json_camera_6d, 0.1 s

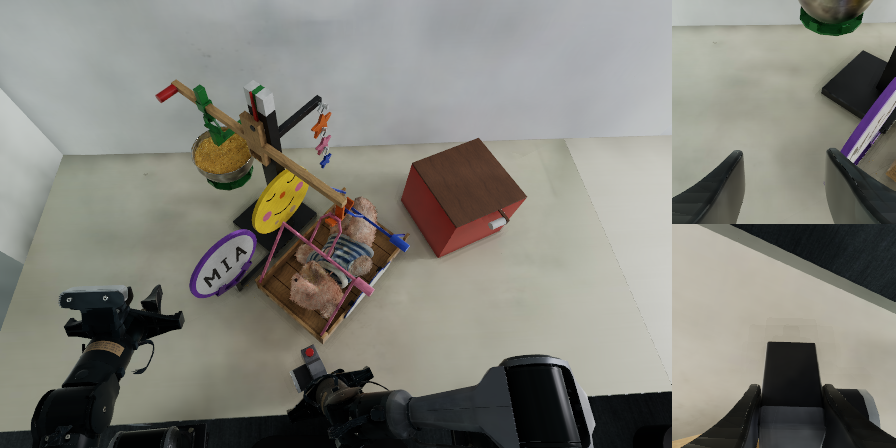R -23 319 763, -20 20 96, -89 38 -26, 30. L -319 116 642, -8 -45 89, 100 -5 6, 40. Camera 895, 2 -48 -88
{"right": {"position": [-0.023, 0.319, 0.763], "rotation": [0.413, 0.905, -0.101, -0.888, 0.375, -0.265], "gripper": 0.030}, "left": {"position": [-0.319, 0.116, 0.642], "rotation": [-0.017, -0.889, -0.457, 0.997, -0.051, 0.062], "gripper": 0.040}}

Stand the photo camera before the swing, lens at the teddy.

{"right": {"position": [-0.036, 0.319, 0.757], "rotation": [0.426, 0.900, -0.093, -0.874, 0.383, -0.298], "gripper": 0.000}, "left": {"position": [-0.319, 0.116, 0.642], "rotation": [-0.017, -0.889, -0.457, 0.997, -0.051, 0.062], "gripper": 0.040}}
